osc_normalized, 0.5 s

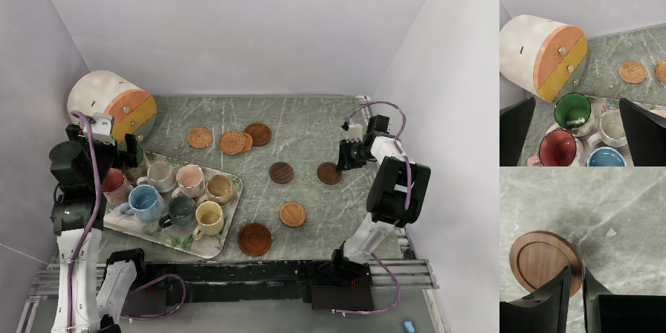R 364 -365 61, 42 27 -87, 24 -95 -18, 11. L 283 320 332, 99 -6 -15, -8 -98 -16, 92. Camera -177 5 958, 51 -4 -86, -2 -100 4

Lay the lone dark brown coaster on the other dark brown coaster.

[0.023, 0.422, 0.048, 0.003, 0.044, -0.011, 1.00, 0.000, 0.000, 0.000, 0.000, 0.000, 0.000, -0.99]
